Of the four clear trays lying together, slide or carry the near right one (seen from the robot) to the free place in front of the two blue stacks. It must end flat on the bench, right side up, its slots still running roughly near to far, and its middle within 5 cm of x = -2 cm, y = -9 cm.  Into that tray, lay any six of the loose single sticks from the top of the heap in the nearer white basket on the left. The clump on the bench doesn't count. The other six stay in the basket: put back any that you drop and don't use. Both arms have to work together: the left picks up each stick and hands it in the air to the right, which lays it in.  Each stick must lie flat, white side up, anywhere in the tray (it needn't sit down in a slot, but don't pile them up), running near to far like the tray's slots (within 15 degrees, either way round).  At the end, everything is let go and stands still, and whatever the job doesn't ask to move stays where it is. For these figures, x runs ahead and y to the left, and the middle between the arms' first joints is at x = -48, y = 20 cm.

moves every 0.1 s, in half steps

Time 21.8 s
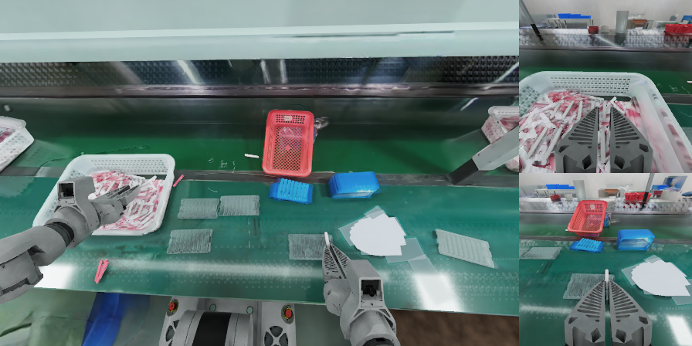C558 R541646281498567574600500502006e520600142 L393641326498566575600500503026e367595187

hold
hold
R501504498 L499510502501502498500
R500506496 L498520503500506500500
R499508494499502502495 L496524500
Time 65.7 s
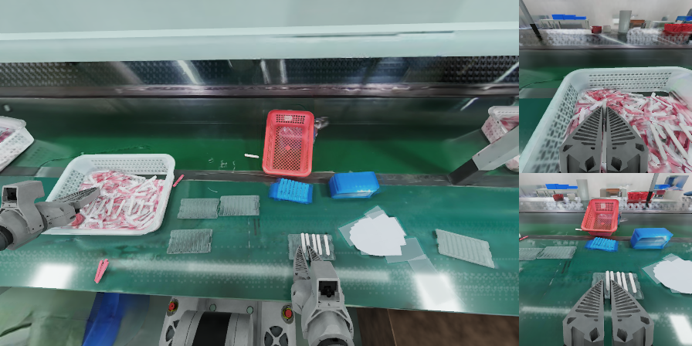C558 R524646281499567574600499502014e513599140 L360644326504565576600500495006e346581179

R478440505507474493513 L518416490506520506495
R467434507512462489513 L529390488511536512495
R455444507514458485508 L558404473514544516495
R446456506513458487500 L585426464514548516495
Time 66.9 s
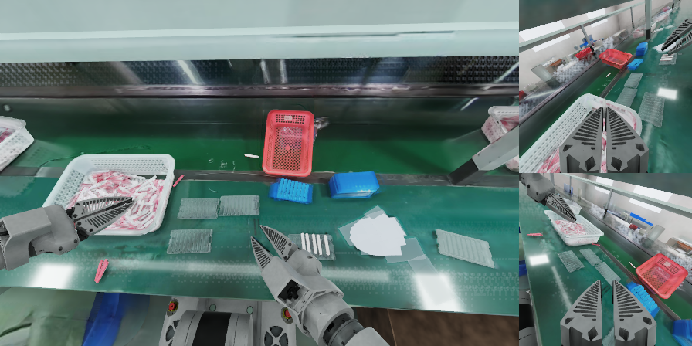C558 R493625286450554568561466572026e554588146 L413621304558552562551537422006e331557173

R440482511514458485500 L607490460517548514495e500494540
R437484509513458487500 L607486464517548514495e504500545
R437482512516458486500 L608484465517544511495
R436482514516458486500 L605478470518542512495
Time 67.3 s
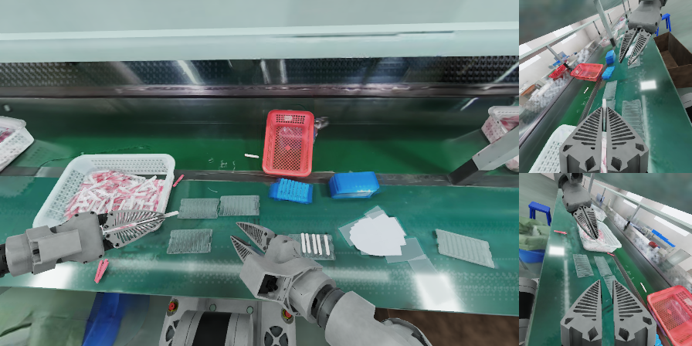C558 R479623286436554555534455583026e561585158 L435623294571554546519548414006e332557182

R435482513514458485500 L592478476515536510495
R435480515516458486500 L580474483515530507495
R437480516515466488500 L563478488511522505495
R440480519513474491500 L549480491508516503495
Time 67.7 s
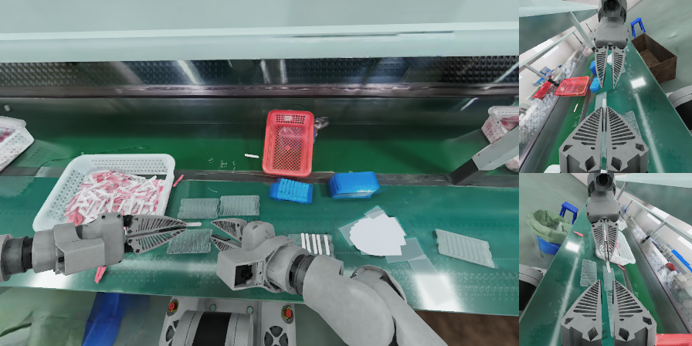C558 R466622287428556541507446584026e562585173 L450621289576555535499554416006e334559190

R449484512507486497500 L527484498504508500495
R459486512 L511486502
R478496505 L504494500
R490498501 L506496499
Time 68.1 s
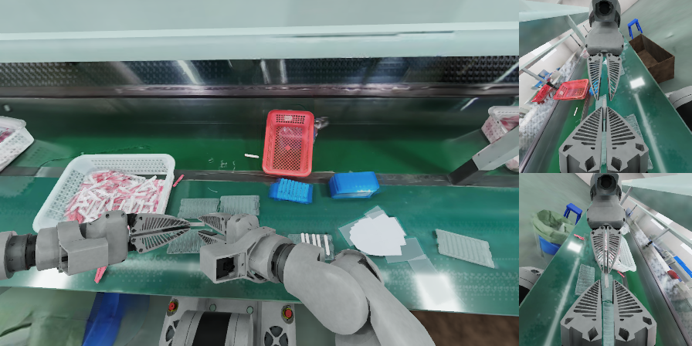C558 R460620289427556540503444583026e559586178 L451620289576555534498555417006e335560192

R497502498 L506496499
R497502498 L503496499
R497502498 L503496499
R497502498 L503496499
R498502496 L503496499
R498502496 L503496499
R498502496 L503496499
R498504496 L503498499
R497504498
R498502499
hold
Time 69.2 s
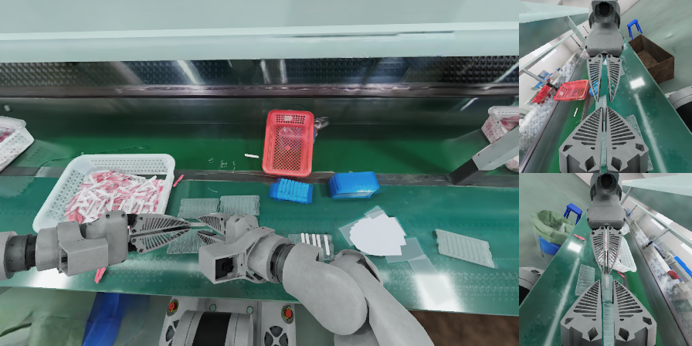C558 R459620289427556540503444583026e559586178 L452620289577555534497555417006e335560192

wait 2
R498504499
R497506498
R497504498
hold
R499502502500500500474
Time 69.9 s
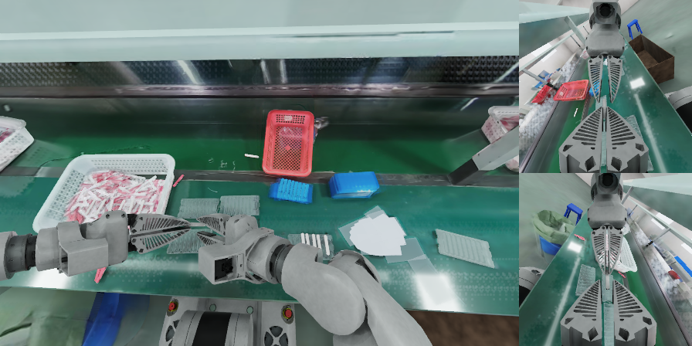C558 R459621288427556540503445583017e559586178 L452620288577555534497555417006e335560192

R499502502500500500474
R500500500500500500492
R498502499500500500495
R498502499500500500495
R498502499500500500495
R498502499 L499498502500500500522
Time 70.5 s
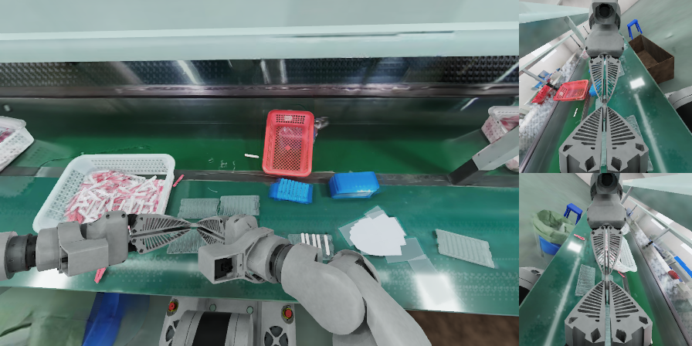C558 R459621289427556540503444583006e559586178 L452620288577555534497555417008e335560192

L499498502500500500522
R525502497498508503495 L479498496500500500517
R554502497494518506495 L458496492
R572512492489534510495 L440496468
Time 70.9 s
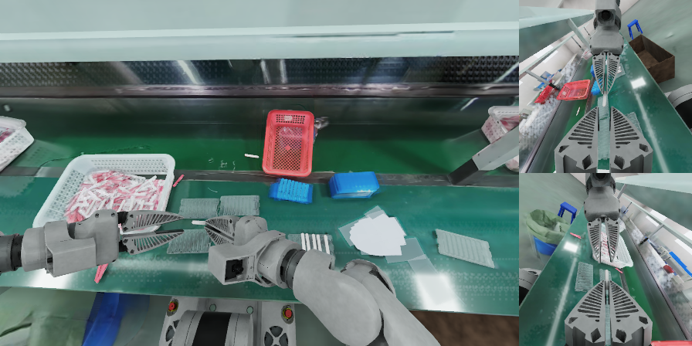C558 R466620290430554546513446583006e561586173 L447617289577553535498557418026e333556189

R575520487484544514495 L432492451
R570530476480546516495 L445500438
R566530476480546516495 L460508433494502501500e488488433
R563530476482546517495 L474508440494502501500e497514438
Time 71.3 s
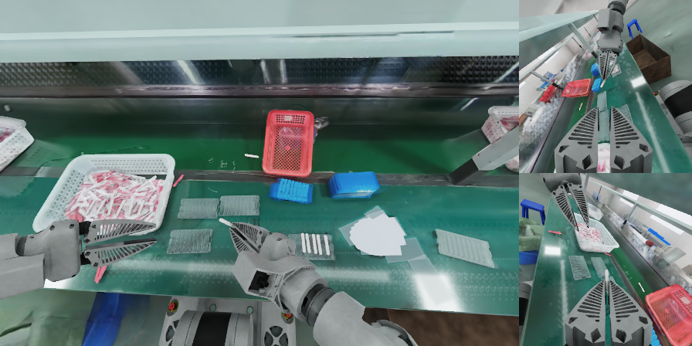C558 R481623288442553562544457579006e559586156 L436612281576554536498558418026e329548178

R563526479482548517495 L483510449493502500500
R562526481481548519495 L492508471
R562522485484548518495 L498508484
R564520486485550516495 L500504493e503512492
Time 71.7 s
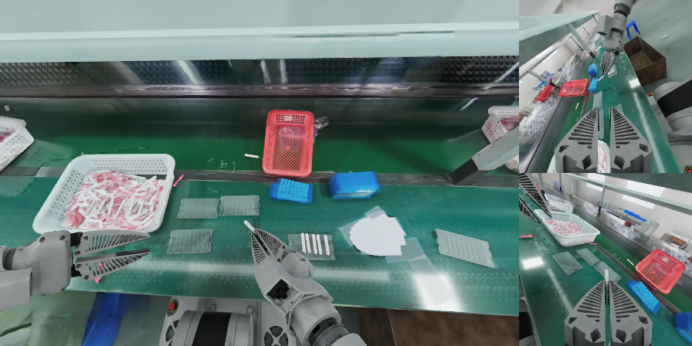C558 R494628286459555573573472562006e548591143 L434613276577555534497556417026e329549173

R564518486484550518495 L502502494e503512492
R565520487484548518495
R566522490485548516495
R564526489485550516495 L498504499
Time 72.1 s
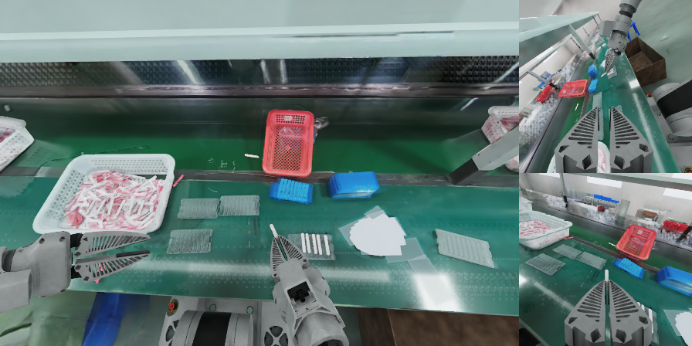C558 R508633283480561577593486535006e532596139 L434613276577554534497556417026e329550173

R560530491485550519495 L498504499
R548542493485546519495
R542552494486544517495
R528548497492528512495
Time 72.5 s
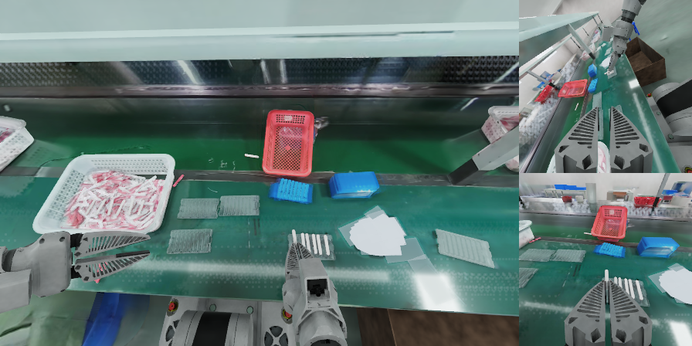C558 R519642281497567574600499505006e513600141 L434613276577554534497556417026e329550173

R517542499498512506495
R509522501
R506508499
R506500502
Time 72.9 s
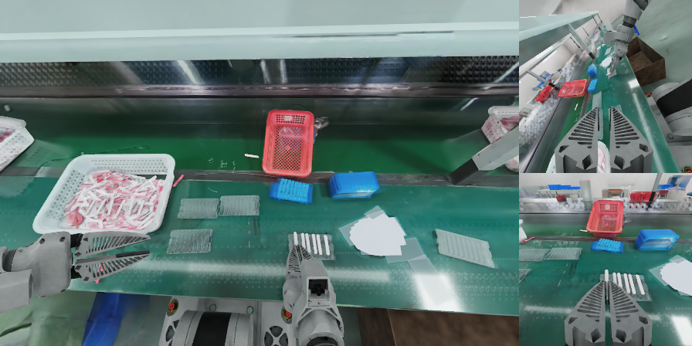C558 R520646281498567574600501502006e510600140 L434613276577555534497556417026e329550173

R506500502
R506500502
R506498502
R506498502
R506498502
R506498502
R506500502
R504500500
hold
hold
R504500500
R504500500
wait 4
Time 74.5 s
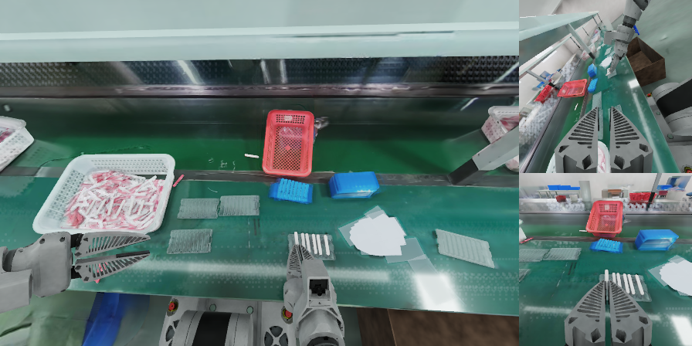C558 R520646281498567574600500502006e510600140 L434613276577555534497556417026e329550173

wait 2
R498506499
R497512498
R495512497
R494510498
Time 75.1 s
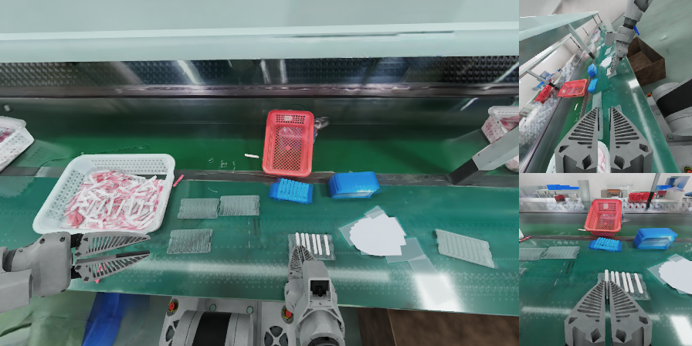C558 R521648281499567574600500501006e510599139 L434613276577555534497556417026e329550173

R491506499500500500514
R491504499499500502509
R491502499499500502506
R491500499
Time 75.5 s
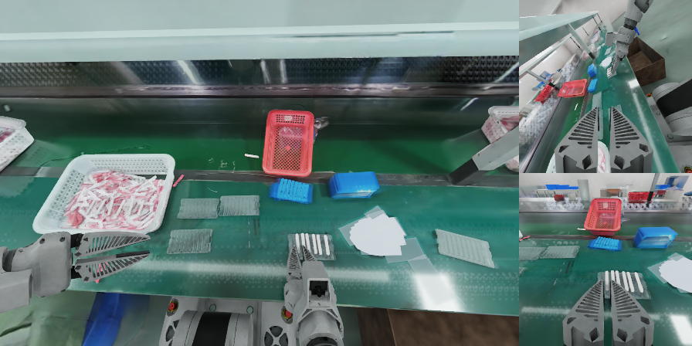C558 R521648281499567574600500501015e510599139 L434613276577555534497556417026e329550173

R491500499
R491500499
R490500501
R490500501
R494500501
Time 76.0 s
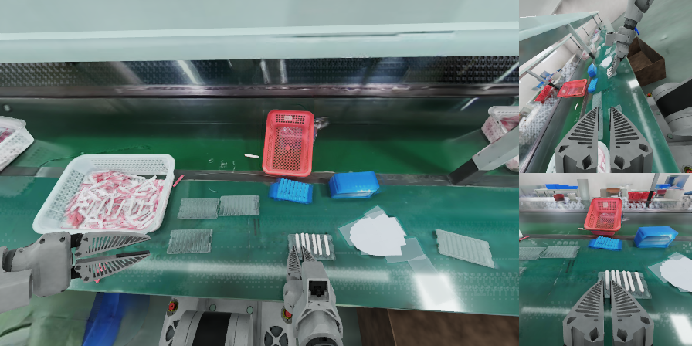C558 R521648281499567574600500501014e510599139 L434613276577555534497556417026e329550173

R494500501
R494500501
R494500501
R494500501
R496500500
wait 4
R496478495
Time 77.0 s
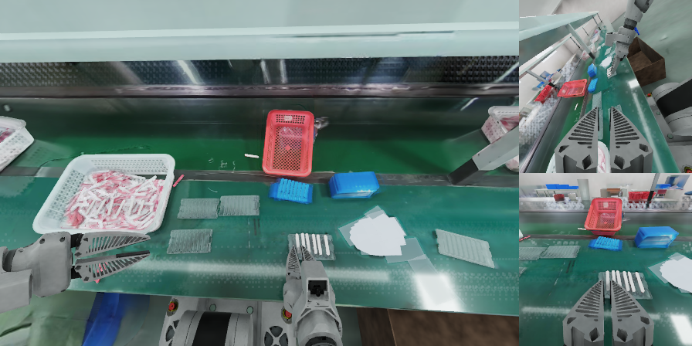C558 R520648281499567574600500501014e509599139 L434613276577555534497556417026e329550173

R497454491
R498442466500500500540
R501442439500500500540
R502460427500500500528
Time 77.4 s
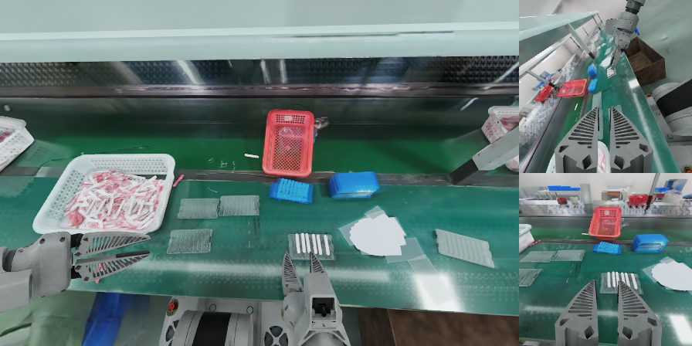C558 R519637273499567574600500502053e509597135 L434613276577555534497556417026e329550173

R499474428500500500510
R499482442
R500486455
R502492478
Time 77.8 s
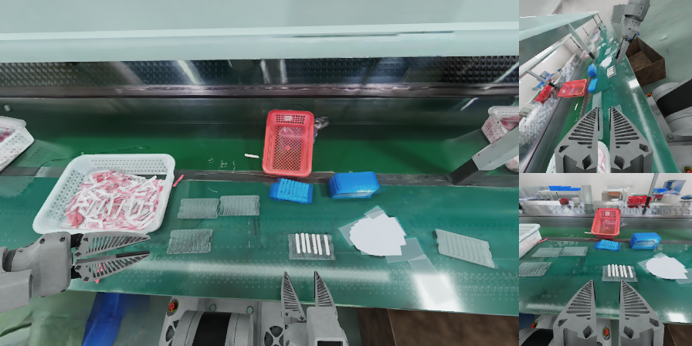C558 R519633263499567574600500502059e508592124 L434613276577555534497556417026e329550173

R503496492
R503496499
hold
hold
hold
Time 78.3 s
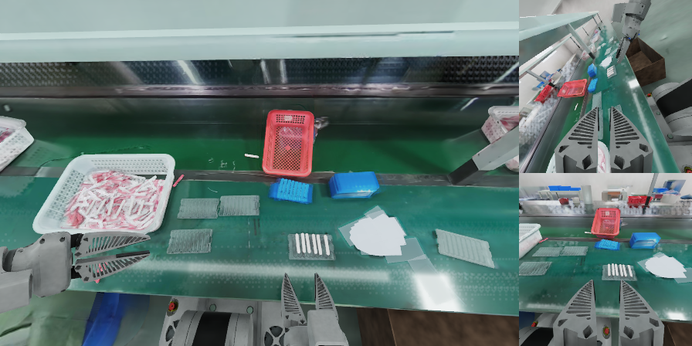C558 R519633262499567574600500502059e508591123 L434613276577555534497556417026e329550173

hold
hold
hold
hold
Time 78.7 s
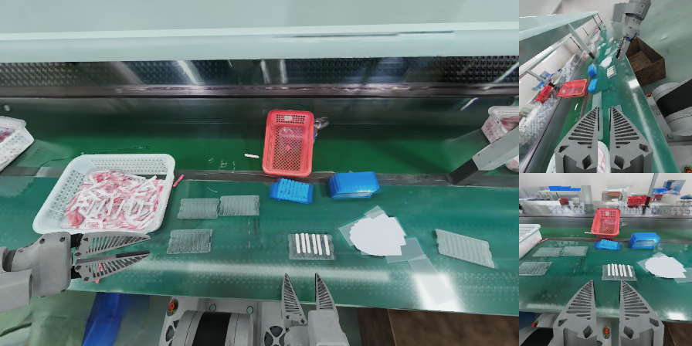C558 R519633262499567574600500502059e508591123 L434613276577555534497556417026e329550173

hold
hold
hold
hold
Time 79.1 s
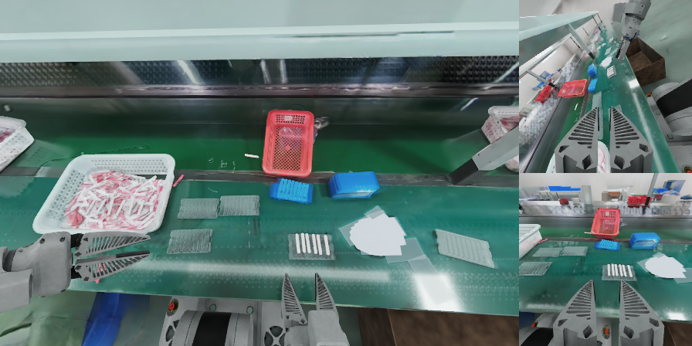C558 R519633262499567574600500502059e508591123 L434613276577555534497556417026e329550173

hold
hold
hold
hold
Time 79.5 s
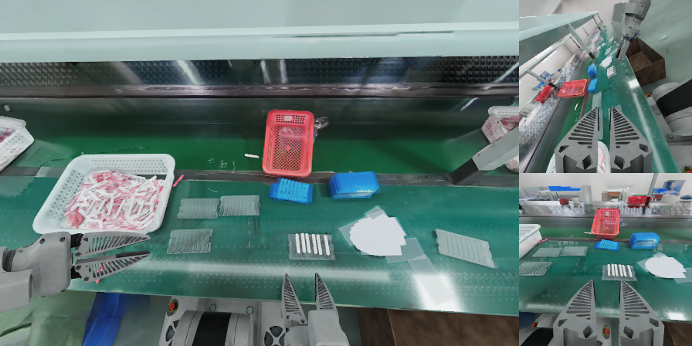C558 R519633262499567574600500502059e508591123 L434613276577555534497556417026e329550173

done
